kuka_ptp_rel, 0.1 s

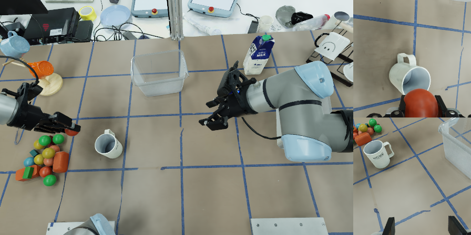R joints 87 -98 124 -125 -49 -64, 439 -87 238, 15 65 -74, 91 -39 -16, 71. L joints -56 -81 -117 -89 64 37, 411 355 209, 1 -51 -86, 3 -86 51, 39. Camera 176 -21 795, 41 4 -91, -2 -100 -5

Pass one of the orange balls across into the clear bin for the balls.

R: PTP_REL {A1 1.04, A2 2.02, A3 -0.28, A4 -0.26, A5 2.16, A6 -4.18}
R: GRIP(70.6)
L: PTP_REL {A1 -2.43, A2 -0.61, A3 -0.84, A4 0.93, A5 -3.21, A6 -1.15}
L: GRIP(0.4)
